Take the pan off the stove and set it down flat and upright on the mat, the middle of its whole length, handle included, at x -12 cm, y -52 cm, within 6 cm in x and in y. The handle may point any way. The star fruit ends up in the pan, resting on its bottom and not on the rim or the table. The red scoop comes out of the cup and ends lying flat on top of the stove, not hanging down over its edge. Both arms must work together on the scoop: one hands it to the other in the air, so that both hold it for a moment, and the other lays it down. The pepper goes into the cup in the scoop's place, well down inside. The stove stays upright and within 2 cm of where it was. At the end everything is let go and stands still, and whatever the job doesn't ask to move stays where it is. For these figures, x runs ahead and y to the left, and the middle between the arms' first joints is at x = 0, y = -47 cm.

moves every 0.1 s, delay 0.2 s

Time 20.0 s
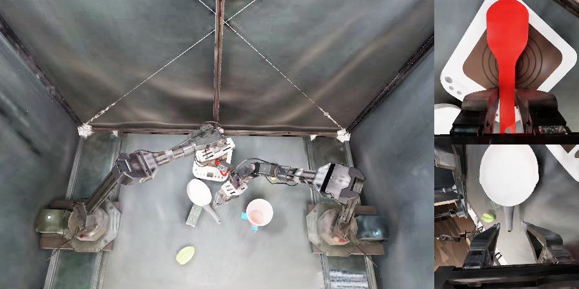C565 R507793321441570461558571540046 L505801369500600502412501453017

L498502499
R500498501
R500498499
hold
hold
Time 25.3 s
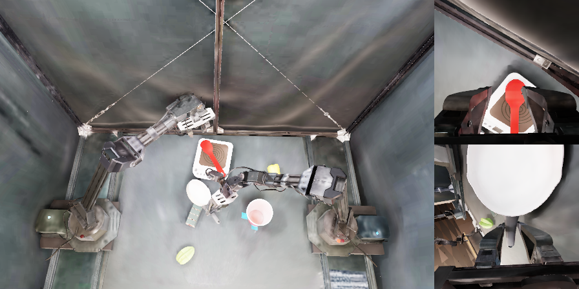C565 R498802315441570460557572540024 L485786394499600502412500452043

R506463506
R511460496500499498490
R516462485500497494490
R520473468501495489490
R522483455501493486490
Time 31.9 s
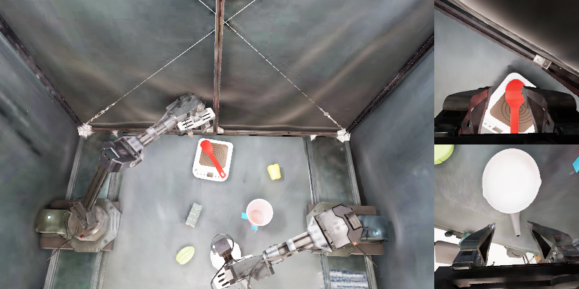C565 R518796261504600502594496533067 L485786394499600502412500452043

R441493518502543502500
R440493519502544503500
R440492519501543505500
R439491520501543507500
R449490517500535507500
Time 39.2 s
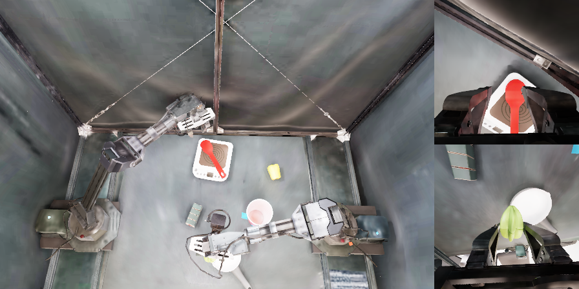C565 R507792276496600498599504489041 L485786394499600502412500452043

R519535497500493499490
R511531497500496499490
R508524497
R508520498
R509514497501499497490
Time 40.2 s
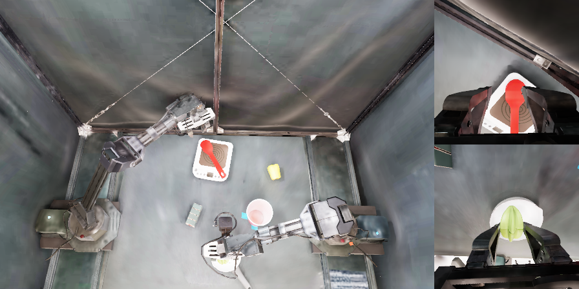C565 R513803275494600497600506501041 L485786394499600502412500452043

R506507498
R504504498
R502502499
hold
hold
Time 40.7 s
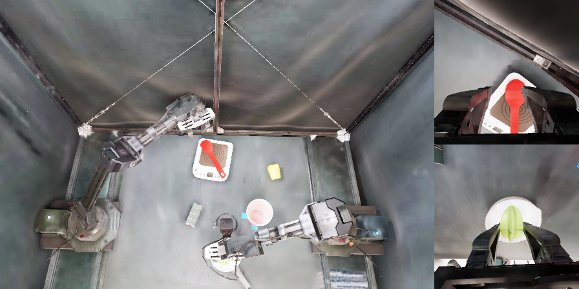C565 R515806275497600498600503503041 L485786394499600502412500452043

hold
R501500500500500500520
R501500500500500500520
R500500500500500500517
hold
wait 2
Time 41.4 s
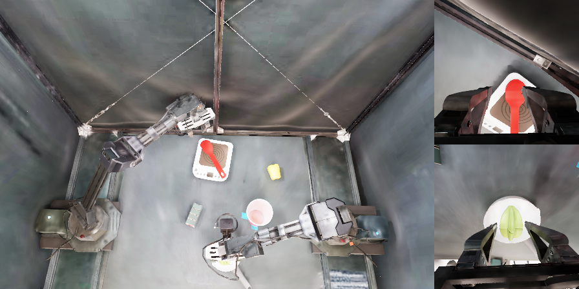C565 R515806275497600498600503502059 L485786394499600502412500452043

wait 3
R499488500
R500478501
R499459512499498501500
R497444525498497502500
R496441544498496501500
R497446560497496501500
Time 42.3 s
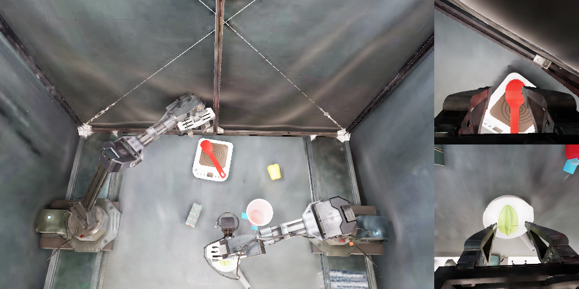C565 R517797277499600498600501506059 L485786394499600502412500452043

R502454568497496499500
R506459569496496498500
R514470569494495496500
R521479570493495494500
R528490570491496491500
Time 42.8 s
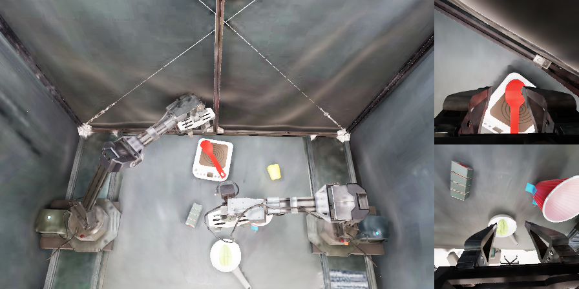C565 R521780304506600492599496515059 L485786394499600502412500452043

R532497568489497490500
R536507565485499489500
R538512563483500489500
R539515562481502491500
R539518560479502493500
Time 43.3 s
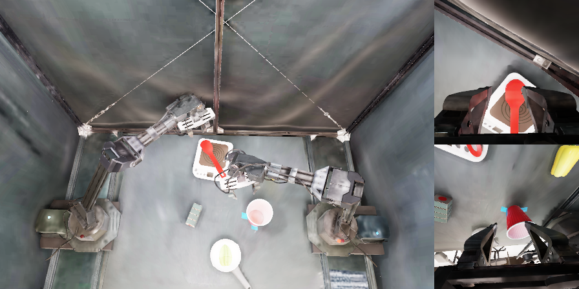C565 R536781333523594475596483523059 L485786394499600502412501452043

R540518560477503496500
R540518560477504499500
R540518560477505504500
R541519560478505507500
R533515550483504509500
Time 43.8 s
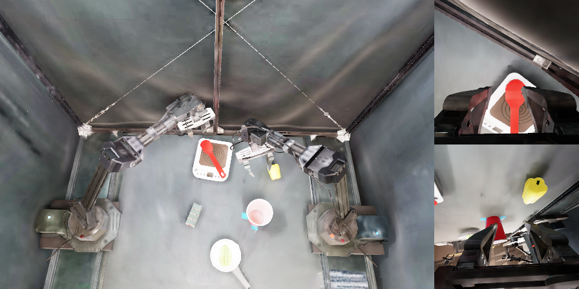C565 R555790358528578444595486527059 L485786394499600502412501452043

R526510540488504509500
R513504523494502506500
R504500510497501503500
R499498503
R498497502
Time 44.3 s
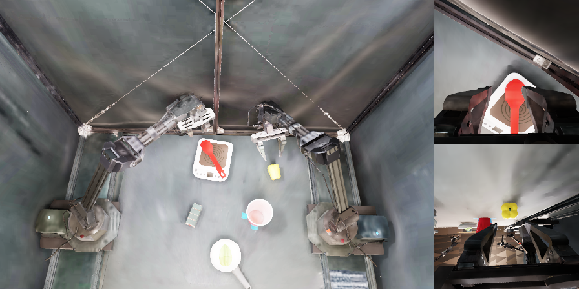C565 R566796372519569430597498524059 L485786394499600502412501452043

R498496502
R498496503
R499497502
hold
hold
hold
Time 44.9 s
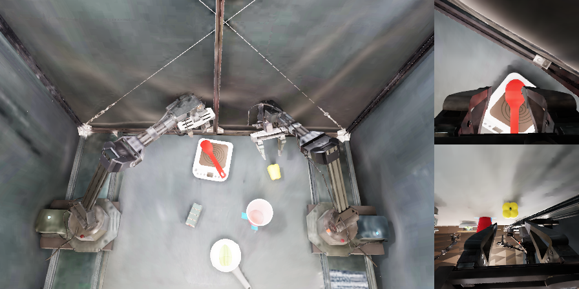C565 R565795373518569430597499524059 L485786394499600502412500452043

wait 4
R502507494500500500509
R504514487500500500509
R507521478500500500505
R508524472
R506519475
R504514479
R501507486
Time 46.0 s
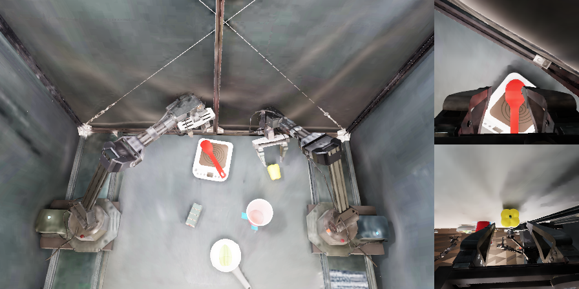C565 R568804366517569430597500523068 L485786394499600502412501452043

R500502491
R500499494
R500498495
R500499495
R500499494
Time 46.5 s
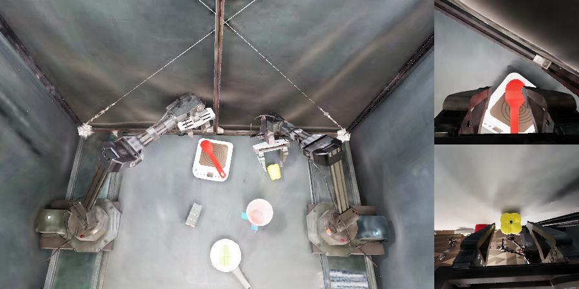C565 R568806364516569430597500523068 L485786394499600502412501452043

R500499495
R499499498
hold
hold
hold
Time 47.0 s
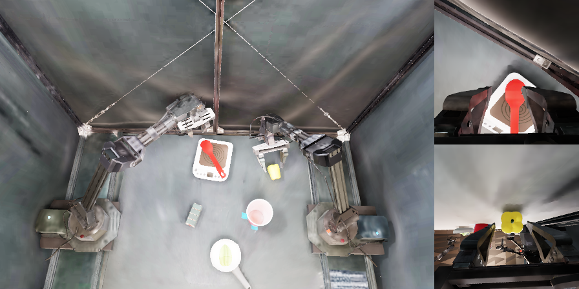C565 R568805363517569430597500524068 L485786394499600502412500452043

hold
R501500500500500500460
R500500500500500500460
R500500500500500500460
R500500500500500500460
R500500500500500500460
R500500500500500500460
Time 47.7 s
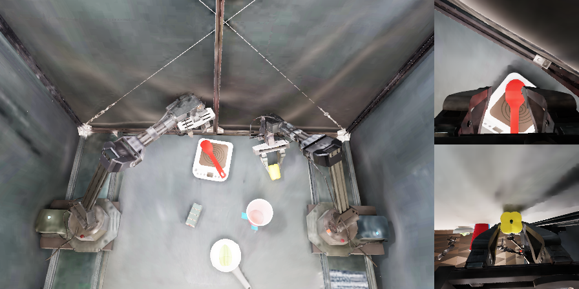C565 R568805363517569430597500524042 L485786394499600502412500452043

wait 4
R500491502
R499481504
R497463504503499500490
R494451504506498501490
R488444489516492506490
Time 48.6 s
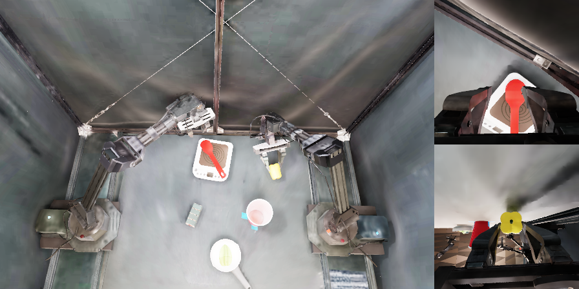C565 R568800362518569430597500525042 L485786394499600502412500452043

R485444474524487509490
R483447461529483513490
R483451458531481516490
R484459457530480518490
R483465456528479519490
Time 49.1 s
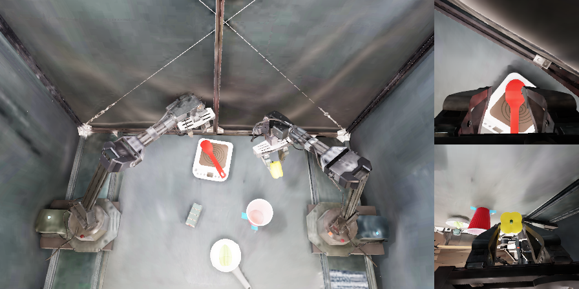C565 R562775352516591462590502544042 L485786394499600502412500452043

R479480450524475518490
R476492444520471517490
R473507440516468514490
R472516439513468512490
R476518450509473508490
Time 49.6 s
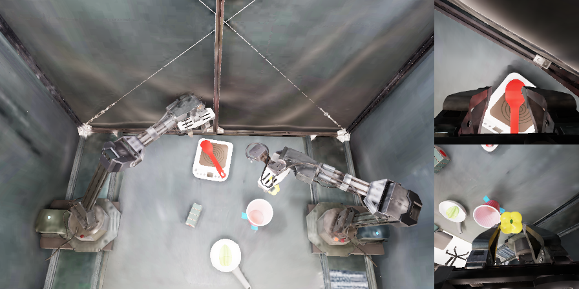C565 R553764328495600499563504577042 L485786394499600502412500452043

R480517461506479506490
R488512481504490503490
R494509493502496500490
R496507500
R497506501
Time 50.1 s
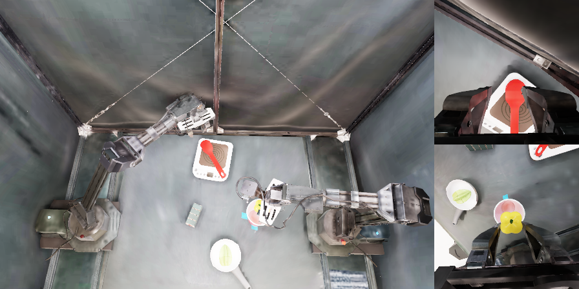C565 R546768312484599506538500592042 L485786394499600502412500452043

R497506502
R497506502
R497506501
R498504500
R498502500
hold
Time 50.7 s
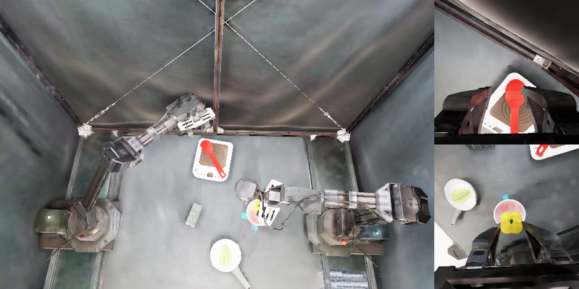C565 R546769312486599506539500592042 L485786394499600502412500452043

hold
R499498500
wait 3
R499507501501500503490
R498514501502500505490
R500527500501500504490
R503536499501500502490
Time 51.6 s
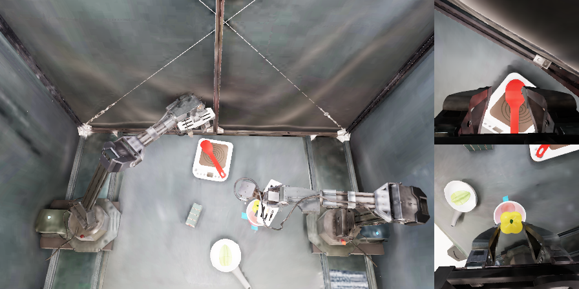C565 R544771313483598507539500592042 L485786394499600502412500452043

R504541499
R505544498
R505536498
R505528498
R505519498
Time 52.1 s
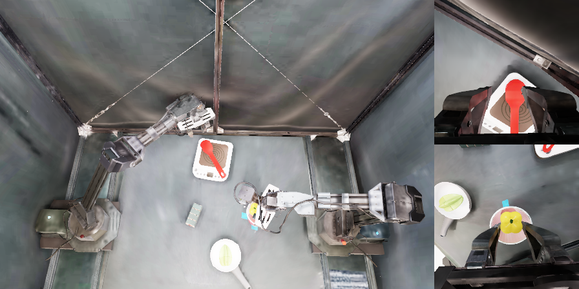C565 R544786313480598508540500592042 L485786394499600502412500452043

R506515498
R505510498
R505507498
R505505499
R506505499
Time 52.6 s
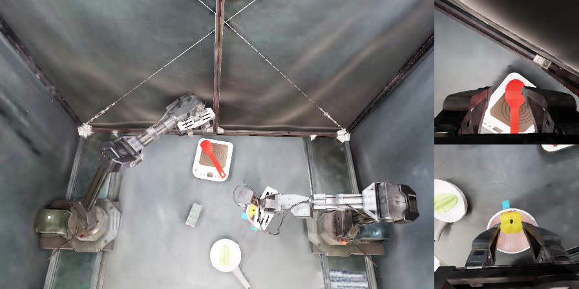C565 R544790313480598508539500592042 L485786394499600502412500452043

R505505499
R503503499
R502501499
R502501499
hold
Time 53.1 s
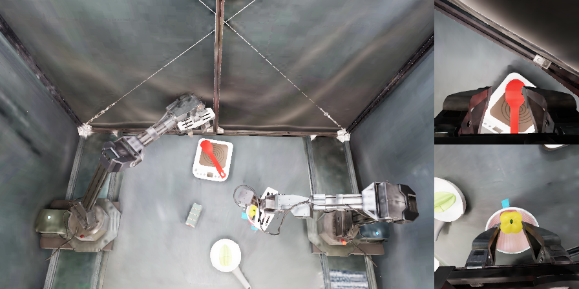C565 R545791313481598508539500592042 L485786394499600502412500452043

hold
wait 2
R500500500500500500514
R500500500500500500507
R500500500500500500505
hold
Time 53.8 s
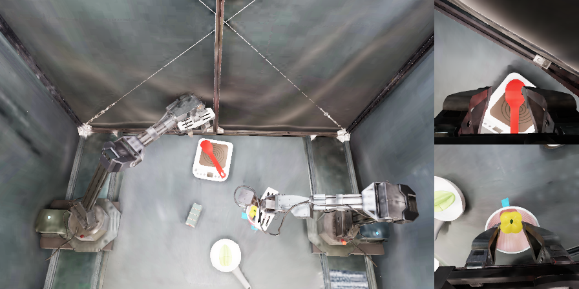C565 R545792313481598508539500592049 L485786394499600502412501452043

hold
hold
hold
hold
R500491500
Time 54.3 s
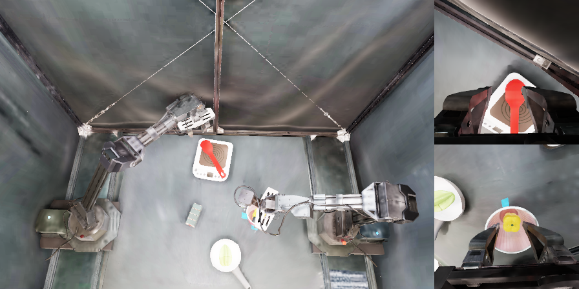C565 R545792313481598508539500592049 L485786394499600502412501452043

R499482500
R498465500
R496453500
R494454501
R494462501
R495476501
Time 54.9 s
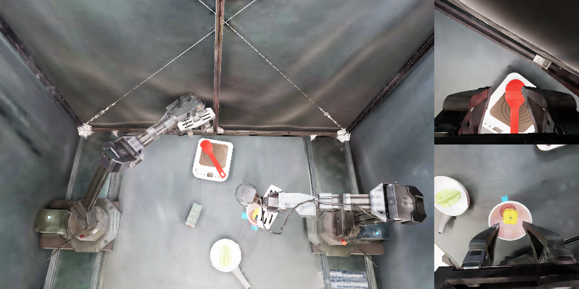C565 R547780313483598508539499592048 L485786394499600502412501452043

R495486501
R494492501
R494493501
R494494502
R495494501
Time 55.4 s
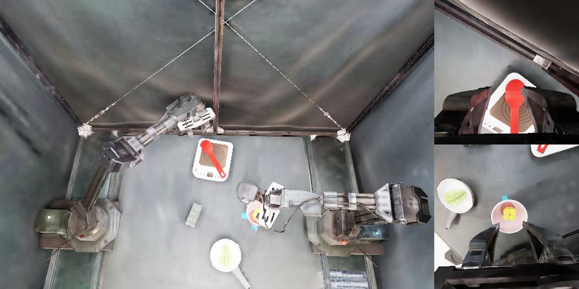C565 R547775313483598508539499592048 L485786394499600502412501452043

R496495501
R497497501
hold
hold
hold
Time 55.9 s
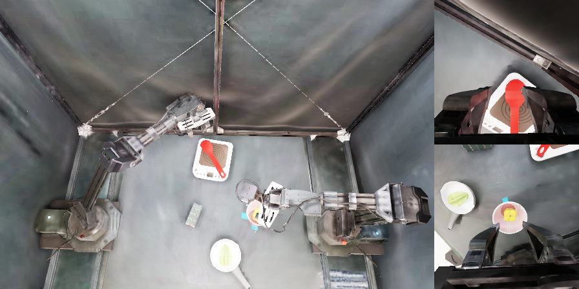C565 R545774313482598508539500592048 L485786394499600502412501452043

hold
hold
hold
hold
hold
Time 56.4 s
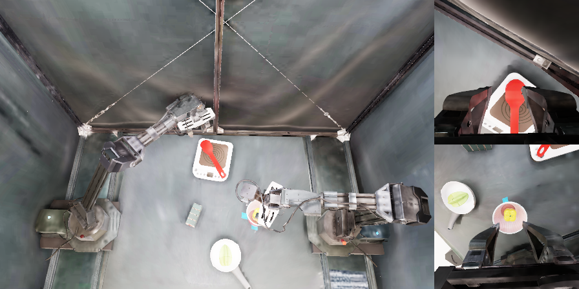C565 R545774313481598508539500592048 L485786394499600502412501452043

hold
hold
hold
hold
hold
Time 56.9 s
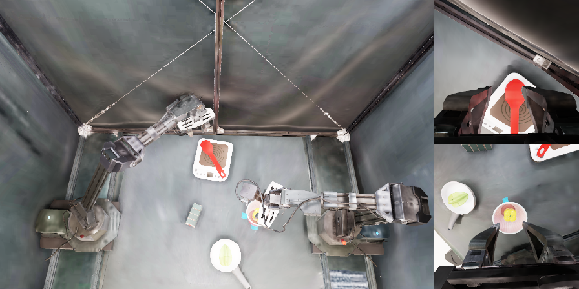C565 R545774313481598508539500592048 L485786394499600502412501452043

done
